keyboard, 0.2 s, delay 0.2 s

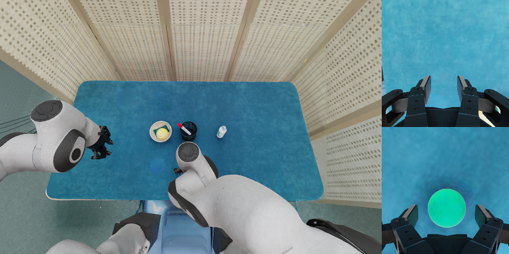R -11 848 111, -2 100 -2, -86 -2 -50, 76. L -345 681 169, -1 100 -3, 1 3 100, 36. Camera 894, 0 93 36, 100 -1 0

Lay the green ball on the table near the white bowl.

R> s1 L> x1
